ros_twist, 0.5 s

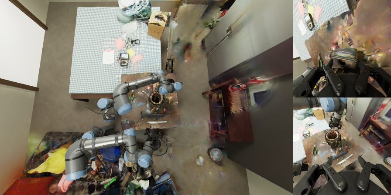R 595 156 424, 9 61 -78, 99 -14 0, 87. L 540 574 161, -37 1 -93, 93 -1 -37, 84. Camera 480 245 1391, -5 14 -99, 94 35 0

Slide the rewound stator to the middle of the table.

right_twist: {linear: {x: 0.000, y: 0.000, z: 0.000}, angular: {x: 0.00, y: 0.00, z: 0.00}}
right_gripper: {position: 0.088}
left_twist: {linear: {x: -0.010, y: 0.002, z: 0.000}, angular: {x: 0.01, y: 0.01, z: 0.06}}
left_gripper: {position: 0.083}
